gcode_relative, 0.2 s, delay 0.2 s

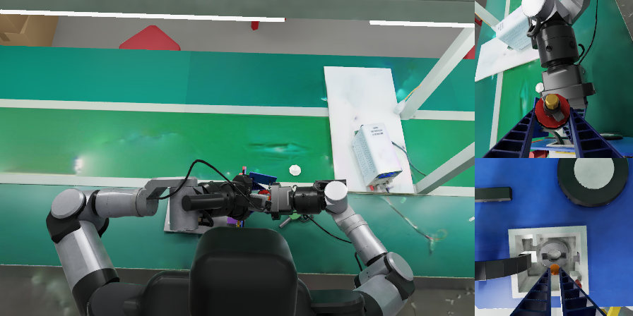R 351 -51 161, 4 93 -35, -100 5 0, 11. L 327 -88 302, 26 -73 -63, -90 6 -44, 41. Camera 30 -11 1227, 41 0 -91, 3 -100 1

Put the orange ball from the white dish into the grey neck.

T1 G91 G1 X0.2 Y3.2 Z-1.4 A0.0 B0.0 C0.0 S0.0
T2 G91 G1 X0.0 Y0.0 Z0.0 A0.0 B0.0 C0.0 S0.0
